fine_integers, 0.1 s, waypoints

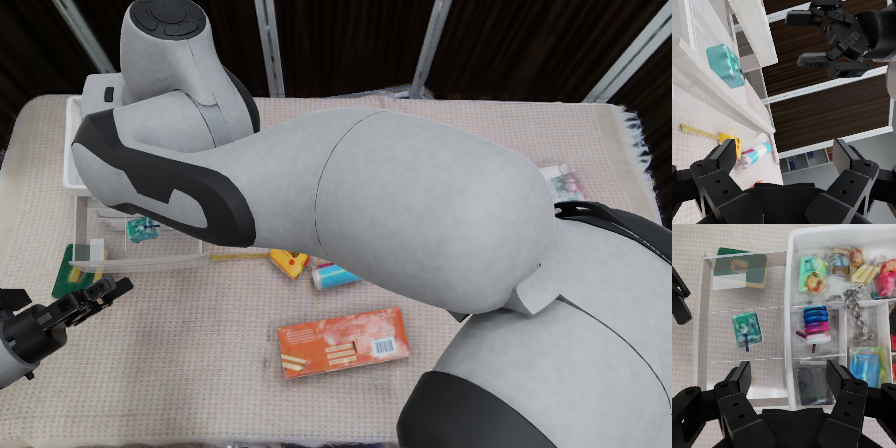R 484 279 221, -4 34 -94, 99 11 0, 66. L 318 328 169, 60 -80 1, -21 -15 97, 85. Camera 157 9 869, 36 -2 -93, 3 -100 3
48373,27937,22121,-19119,-21326,-3390,6645,31789,32794,16858,15806,2999,7046,8497

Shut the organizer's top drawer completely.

48327,27979,22123,-19072,-21313,-3357,2575,33715,33062,16747,15873,2874,6990,8494
